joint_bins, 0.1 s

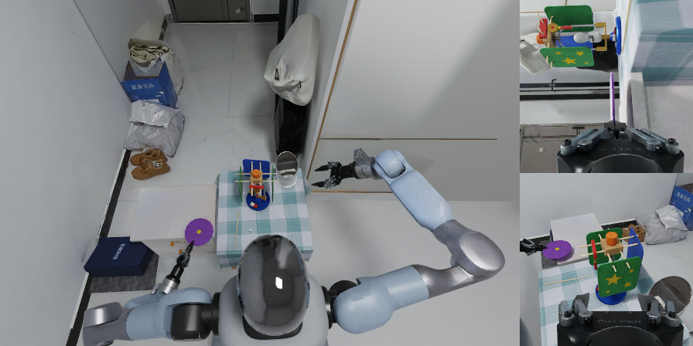R joints 65 16 -96 95 66 -19 -56, 497 -220 364, 26 72 -64, 94 -34 0, 69. L joints 61 -26 40 -75 33 2 -72, 364 343 38, 91 -42 2, 3 1 -100, 3. Camera -81 20 1327, 54 -1 -84, -5 -100 -2

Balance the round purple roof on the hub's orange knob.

128 128 128 128 128 128 128 172 135 135 118 111 128 132 133 0
